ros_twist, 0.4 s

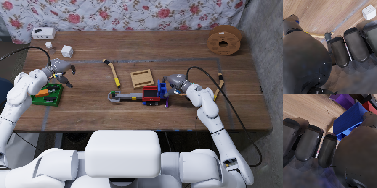R 500 -164 130, 1 25 -97, -100 2 -1, 67, tips -63 -125 237, -62 -207 237, -23 -145 131, -4 -146 130, 13 -153 123. L 495 326 227, 0 0 -100, 100 2 0, 64, tips -68 136 220, -70 214 218, -29 158 121, -10 158 117, 5 162 110. Camera -166 -42 1252, 50 1 -87, 1 -100 0

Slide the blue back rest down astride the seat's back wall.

right_twist: {linear: {x: 0.001, y: -0.001, z: -0.022}, angular: {x: 0.00, y: 0.00, z: 0.00}}
right_gripper: {position: 0.024}
right_thumb: {thumb_x: 0.000, thumb_y: 0.000, thumb_z: 0.000}
right_index: {index_x: 0.000, index_y: 0.000, index_z: 0.000}
right_middle: {middle_x: 0.000, middle_y: 0.000, middle_z: 0.000}
right_ring: {ring_x: 0.000, ring_y: 0.000, ring_z: 0.000}
right_little: {little_x: 0.000, little_y: 0.000, little_z: 0.000}
left_twist: {linear: {x: 0.000, y: 0.000, z: 0.000}, angular: {x: 0.00, y: 0.00, z: 0.00}}
left_gripper: {position: 0.064}
left_thumb: {thumb_x: 0.000, thumb_y: 0.000, thumb_z: 0.000}
left_index: {index_x: 0.000, index_y: 0.000, index_z: 0.000}
left_middle: {middle_x: 0.000, middle_y: 0.000, middle_z: 0.000}
left_ring: {ring_x: 0.000, ring_y: 0.000, ring_z: 0.000}
left_little: {little_x: 0.000, little_y: 0.000, little_z: 0.000}
